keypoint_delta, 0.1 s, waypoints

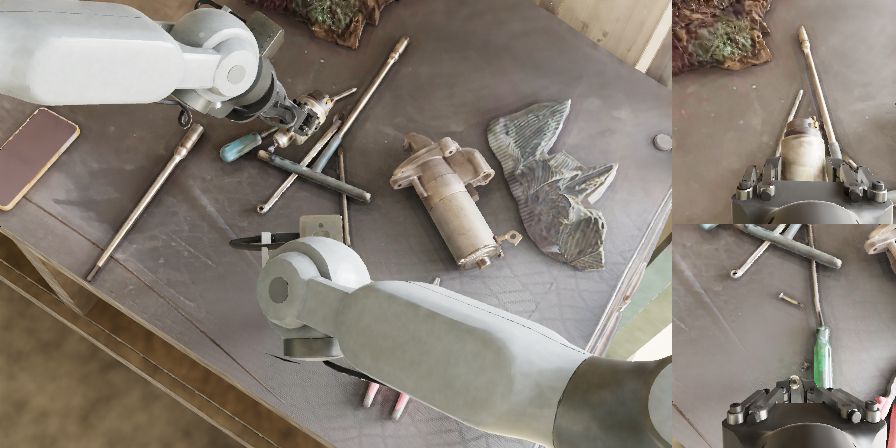R -17 916 370, -1 94 34, 100 0 4, 13. L -47 902 646, 31 87 38, 77 1 -64, 49. Camera 956, 0 88 47, 100 0 0

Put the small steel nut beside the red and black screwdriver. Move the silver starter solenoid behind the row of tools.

R500496502512501500486501499 L503494501471499527536500473
